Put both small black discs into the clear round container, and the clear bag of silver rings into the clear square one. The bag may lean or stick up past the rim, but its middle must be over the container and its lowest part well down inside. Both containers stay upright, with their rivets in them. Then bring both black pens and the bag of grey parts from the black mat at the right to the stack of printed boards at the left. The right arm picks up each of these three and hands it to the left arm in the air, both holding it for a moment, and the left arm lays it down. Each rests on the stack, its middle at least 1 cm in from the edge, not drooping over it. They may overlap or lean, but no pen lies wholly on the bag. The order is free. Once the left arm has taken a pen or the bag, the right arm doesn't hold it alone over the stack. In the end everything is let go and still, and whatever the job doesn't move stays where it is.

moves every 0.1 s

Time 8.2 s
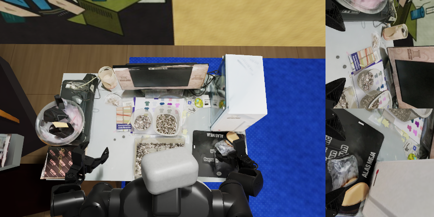C571 R588822306483582554595500530093e578769194 L425792306523561576596499472093e429750178

L500505502496500502494
L500510504491500503494
L502513509487501505484
L501515513484501507486e449535569
L503514516484502507479e439522581
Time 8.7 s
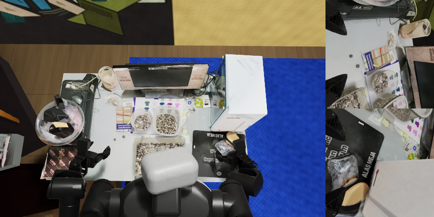C571 R588822306483582554595500530093e578769194 L426800307519578560596497473077e413759196

L498514517484502508485
L493520513480500509479e423465582
L493523512476500510485e416438590
L491526511472500511479e418416601
L485531508468498513485e431398612
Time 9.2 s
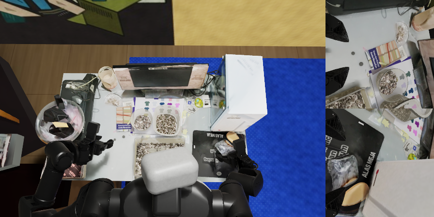C571 R588822306483582554595500530093e578769194 L430807314517590539595495470050e386748224

L487530504472499513479e459413599
L476525500480498514485e485445569
L480524502481498512490e509501556
L488529507482498510490e523532550
L504533511484499506492e529541549
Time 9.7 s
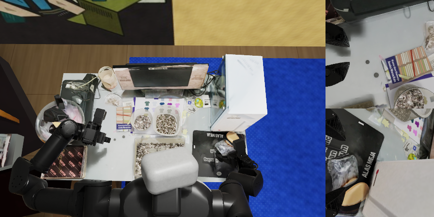C571 R588822306483582554595500530093e578769194 L424819315502600508597500474029e380736253

L509524510490501503494e521524535
L509518506496501501500
L506516504
L508518501498500500500
L506514501
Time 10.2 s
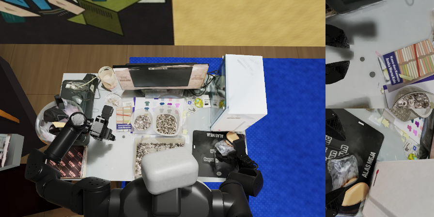C571 R588822306483582554595500530093e578769194 L428829318500600501596500473026e386744263

L503508501e502498506
L503507501e500495506
L500506501
L502506500
L503506501
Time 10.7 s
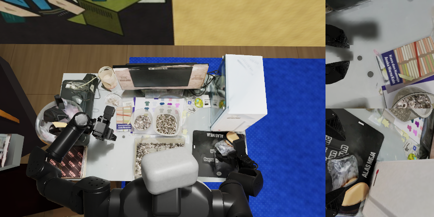C571 R588822306483582554595500530093e578769194 L429832318500600500596500473026e387744265

L503506501
L502505500
L502505500e500497504
L502505500e500496504
L499503500
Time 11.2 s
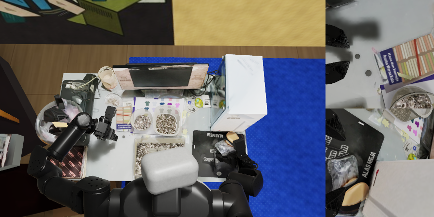C571 R588822306483582554595500530093e578769194 L430834319500600500596500473026e388744266

hold
hold
hold
L502509501
L504517502
L506515500
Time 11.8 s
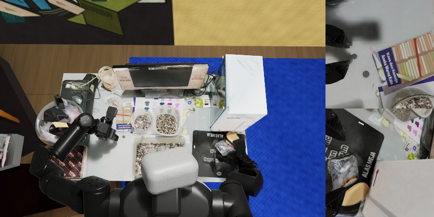C571 R588822306483582554595500530093e578769194 L431838319500600501596500473026e389746266

L504512499
L502512500
L502512499
L502510499
L501507499e501498505
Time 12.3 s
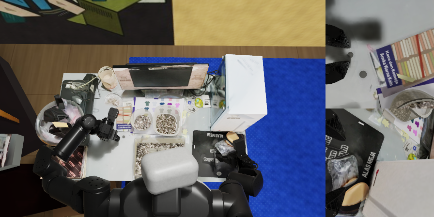C571 R588822306483582554595500530093e578769194 L432843319500600500596500473026e391749267

L501506499e500497505
L498505501
L499503500
L500502500
L501503500
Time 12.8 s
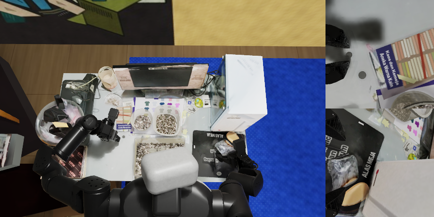C571 R588822306483582554595500530093e578769194 L432845319500600500596500473026e391748267

L501504500
L501504499
L500503499
L500503499
L500502500
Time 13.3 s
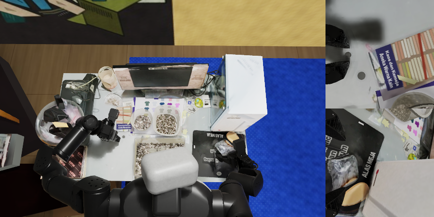C571 R588822306483582554595500530093e578769194 L432846319500600500596500473026e391748267

L501502499e500497504
Le500497504
L500502498
L500502498
L500501498
L500501498
L500502498
L500502498
L500501498
L500501498
L500501498
L500502498
L500501498499500500493
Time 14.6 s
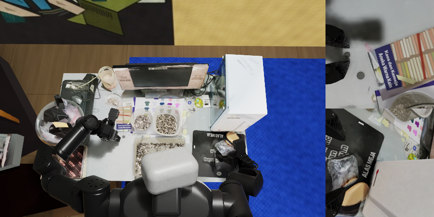C571 R588822306483582554595500530093e578769194 L432846320500600501596500473025e391747268

L500500498499500500493
L500500498499500500484
L501500498499500500487
L501500499499500500491
hold
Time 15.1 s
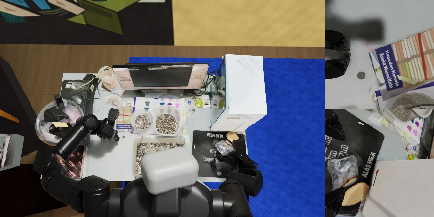C571 R588822306483582554595500530093e578769194 L432846319500600500596500474013e391747268

hold
hold
L500489500500500500505
L500477500
L498461503
L498453505
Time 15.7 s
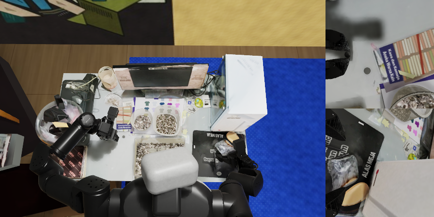C571 R588822306483582554595500530093e578769194 L433836318501600498596499474013e389744268

L498461506
L497472505
L498486502
L498494502
L499498501
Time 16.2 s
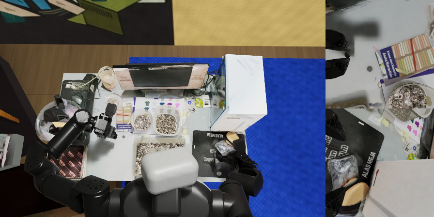C571 R588822306483582554595500530093e578769194 L432827319500600499596499473013e386739268

L499498501
L499498502
L499499502
L499499501
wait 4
L508494505
L516489509
L525488514501502499500
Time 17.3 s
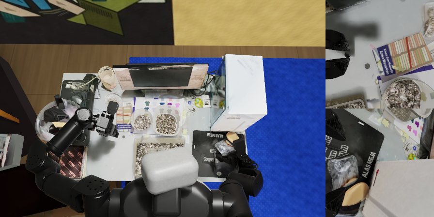C571 R588822306483582554595500530093e578769194 L436824322500600500596500473013e388740271

L527489515501504499500
L530493516501508499500
L530496516501511499500e519497528
L531499516501512499500e520494529
L528499517502513500500
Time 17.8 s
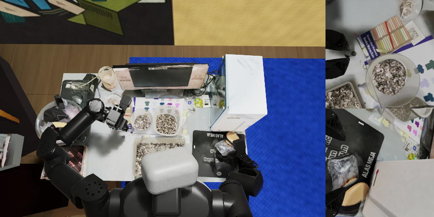C571 R588822306483582554595500530093e578769194 L448821329501600502592499460013e395740282

L530500516501514499500
L531500516501513499500
L531500517502513499500e526495525
L532500516501513499500e526492524
L529499517501513499500
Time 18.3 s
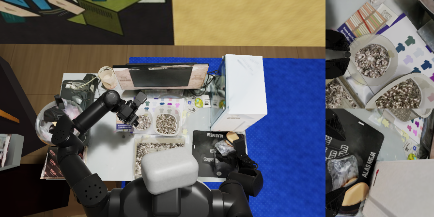C571 R588822306483582554595500530093e578769194 L464821339503600504578500438013e409740295

L530502516501513499500
L524513511501509499500
L519522506501506499500e514502506
L508529500e504499502
L501527500
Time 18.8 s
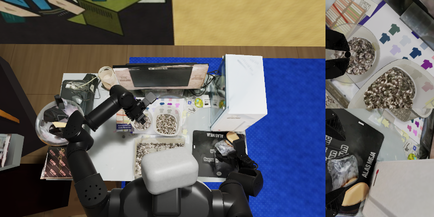C571 R588822306483582554595500530093e578769194 L472830344505600506570501429013e418741299

L499522497
L502516496
L501508498499500500514e500494503
L501503498499500500513e499492503
L497500501500500500510
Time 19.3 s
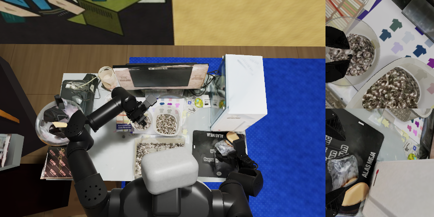C571 R588822306483582554595500530093e578769194 L472835343505600505570500428021e418741300

hold
hold
hold
hold
L501491500
L501482500
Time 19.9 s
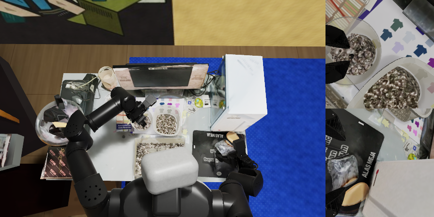C571 R588822306483582554595500530093e578769194 L472833343505600504570499428024e417740300

L495470499
L490462497e483474503
L484463494e477470501
L478467493
L481479492
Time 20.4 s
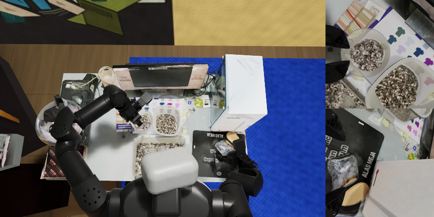C571 R588822306483582554595500530093e578769194 L467817339506600505570499429024e409730299

L488485495
L494493497e494487500
L497498500e498489502
L497500501
hold
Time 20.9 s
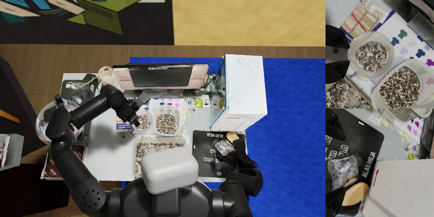C571 R588822306483582554595500530093e578769194 L465814338505600505570500428024e406726298

hold
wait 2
L498502500e500499501
L494507499501502502500e499496500
L488515497501504503500e497494500
L483521494501506504500e494491498
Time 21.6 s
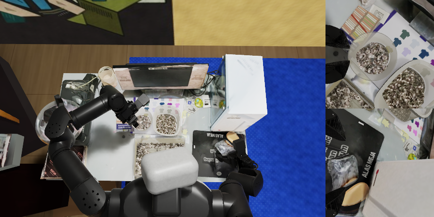C571 R588822306483582554595500530093e578769194 L462819338503600506567502426024e405724298

L477525491501508504500e492489497
L474526487500511504500e490488496
L472526483499512503500e489488495
L474524480497513502500e489489494
L475520476496512502500e490490494
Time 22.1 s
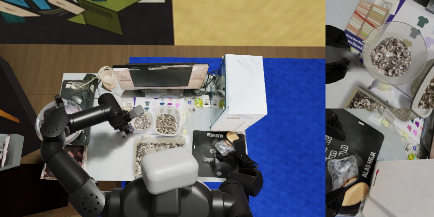C571 R588822306483582554595500530093e578769194 L450831331500600505551504414024e400719296

L479516477496511501500e492491495
L483512479496509501500e493493496
L489507486497505501500e496496497
L496503494e499499499
hold
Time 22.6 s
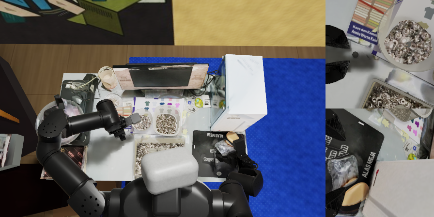C571 R588822306483582554595500530093e578769194 L445835324500600500542500409024e398717294

hold
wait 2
L500510500
L500521500
L499526497
L499525497
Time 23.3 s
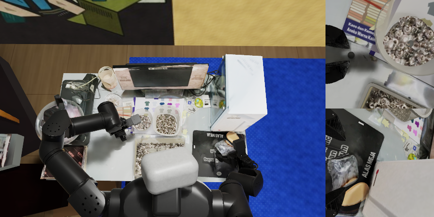C571 R588822306483582554595500530093e578769194 L445842324500600501542500409024e400720295

L499516498
L499509498
L500505500
L500504500
L500503500
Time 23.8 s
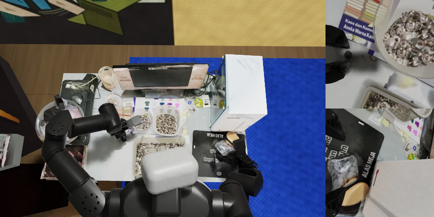C571 R588822306483582554595500530093e578769194 L445846324500600500542500409024e401722295

hold
hold
hold
hold
L500501499499501500486
L500500499500501500486
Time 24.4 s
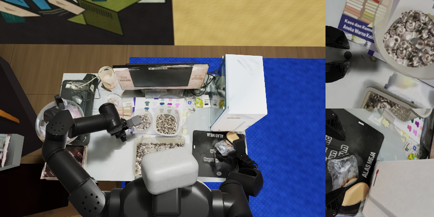C571 R588822306483582554595500530093e578769194 L445846324500600500541500409019e401722295

L500500499500500500489
L500500497499500500495
L500500499499500500495
L500500499500500500495
L499489500500500500504
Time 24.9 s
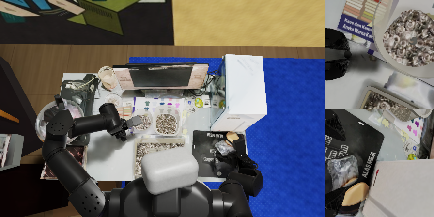C571 R588822306483582554595500530093e578769194 L445846323500600499541499409016e401721295

L499477500
L501461504
L502452505
L502460507
L502471506
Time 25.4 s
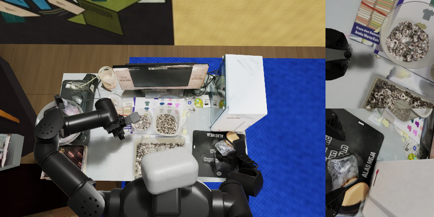C571 R588822306483582554595500530093e578769194 L445829323500600499541499409016e397714293

L501485503
L501494504
L500498503
L500498502
L500498502
L500498502
L500499502
hold
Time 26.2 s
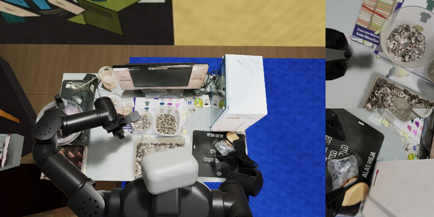C571 R588822306483582554595500530093e578769194 L445827323500600499541499409016e397712293

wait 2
L507493506
L513486511
L520485519501505499500
L522488521501508499500
L525493521501512498500
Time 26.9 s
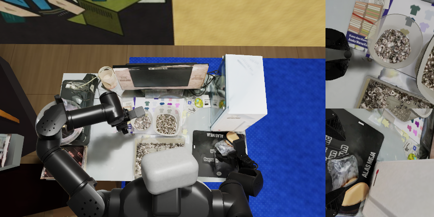C571 R588822306483582554595500530093e578769194 L453821330501600500534500406016e402709298

L526497522501516498500
L525500520500517498500
L525501519500517498500
L523502519500516498500
L523504519500516498500
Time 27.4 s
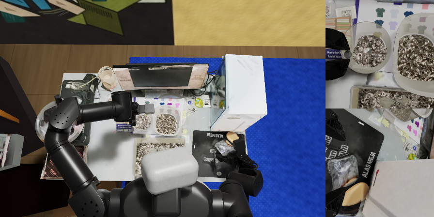C571 R588822306483582554595500530093e578769194 L465821342506600500504500400016e411706304

L515515514500511499500
L508526508500506500500
L502532500
L500531498
L499523498
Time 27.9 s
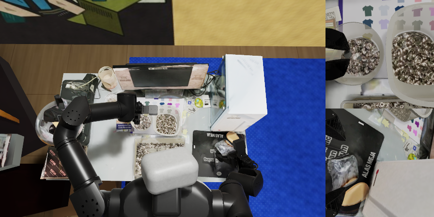C571 R588822306483582554595500530093e578769194 L469832345507600500496501400016e417712307

L499517498
L500509499500500500514
L500504500500500500510
L500502500499500500507
hold
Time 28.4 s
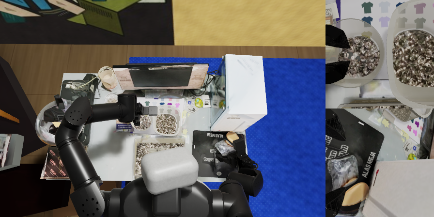C571 R588822306483582554595500530093e578769194 L469835345507600500496500400025e417714307

hold
hold
hold
L500491499
L500482500
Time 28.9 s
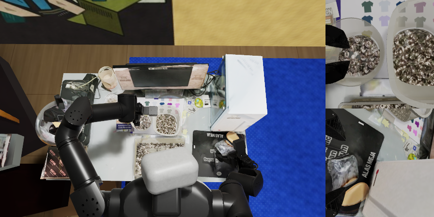C571 R588822306483582554595500530093e578769194 L469835345507600499496499400025e418713307

L496469505
L493462508
L487462513
L484466515
L486476513501500500540
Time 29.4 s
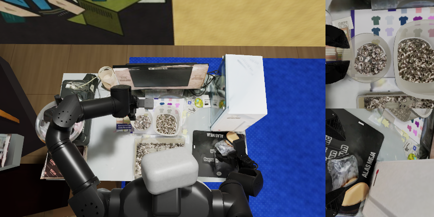C571 R588822306483582554595500530093e578769194 L463817349507600499496500400029e412703304

L491483509501500500540
L496493502500500500540
L498497502500500500531
L500500500500500500520
L500499500500500500511
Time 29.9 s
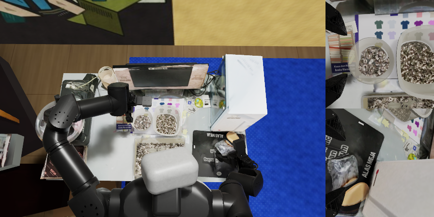C571 R588822306483582554595500530093e578769194 L462815350507600500496500400080e411700303

hold
hold
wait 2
L498503502e501501500
L492513509500500501500e505504503
L482525519501501503500e510508506
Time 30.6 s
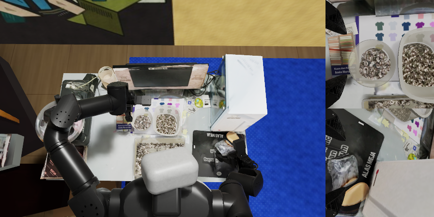C571 R588822306483582554595500530093e578769194 L460817353506600500495500400082e413701304

L470535525501503505500e515512508
L459539530501505508500e518515510
L450539534502507510500e521517510
L446534535503509511500e522518509
L444526534503511512500e521518508
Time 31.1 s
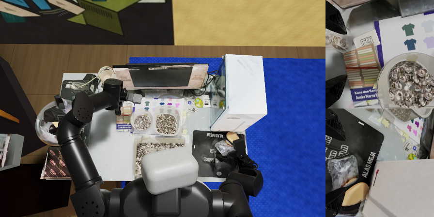C571 R588822306483582554595500530093e578769194 L439834368493600503482502402082e421709309

L449517532502512513500e520517506
L457509528502512512500e518515505
L468504522502510509500e514511503
L479501514501506506500e508507502
L491501507500503503500e504504501
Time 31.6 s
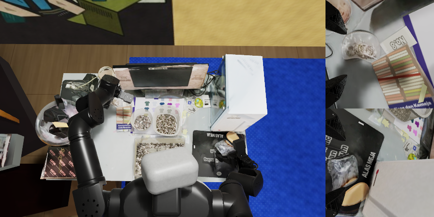C571 R588822306483582554595500530093e578769194 L423837378479598507466500406082e428714311

L499501501
hold
hold
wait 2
L502508507501502500500
L504515513
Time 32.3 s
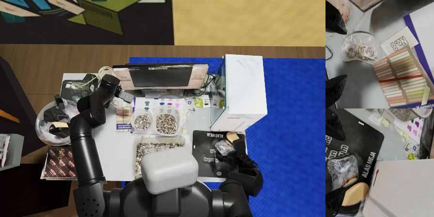C571 R588822306483582554595500530093e578769194 L423839380479597508464500407082e430718311

L504522513500502500500
L504524511500503500500
L502519506
L500514502
L500508501
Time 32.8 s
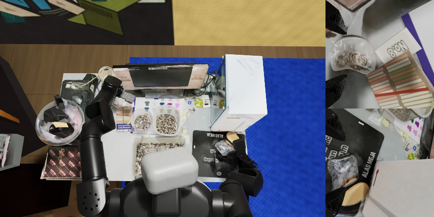C571 R588822306483582554595500530093e578769194 L424848384479597509462500408082e436732309

L500505500
L501503500
L500503500
L501501500500500500495
L501499499500500500495
